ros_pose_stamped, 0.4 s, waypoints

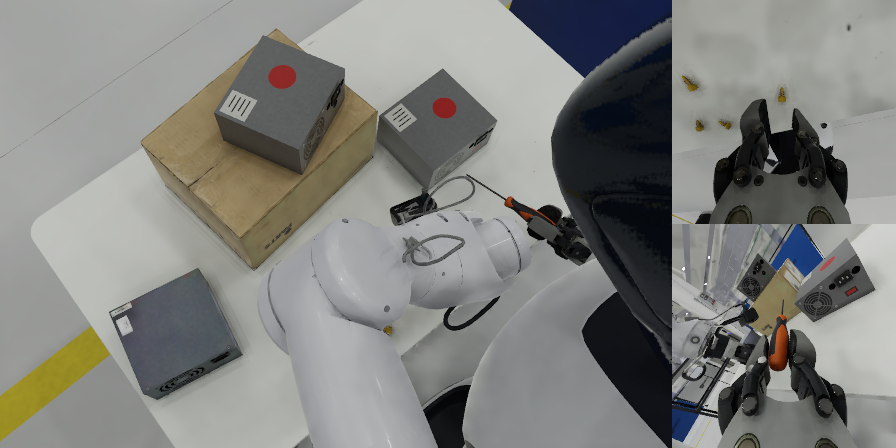R 221 -262 116, 97 25 6, 21 -64 -74, 24. L 271 -98 49, 21 -6 -98, -29 -96 0, 29. Camera 145 224 1082, 27 -23 -93, -66 -76 0
right_pose: {position: {x: 0.2206, y: -0.2622, z: 0.1164}, orientation: {x: -0.659, y: 0.194, z: -0.622, w: 0.375}}
right_gripper: {position: 0.0242}
left_pose: {position: {x: 0.2706, y: -0.0981, z: 0.0493}, orientation: {x: 0.983, y: -0.146, z: 0.110, w: 0.017}}
left_gripper: {position: 0.0292}

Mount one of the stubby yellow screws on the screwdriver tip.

right_pose: {position: {x: 0.2183, y: -0.2643, z: 0.1152}, orientation: {x: -0.660, y: 0.196, z: -0.621, w: 0.374}}
right_gripper: {position: 0.0000}
left_pose: {position: {x: 0.2675, y: -0.0983, z: 0.0470}, orientation: {x: 0.984, y: -0.145, z: 0.105, w: 0.016}}
left_gripper: {position: 0.0283}
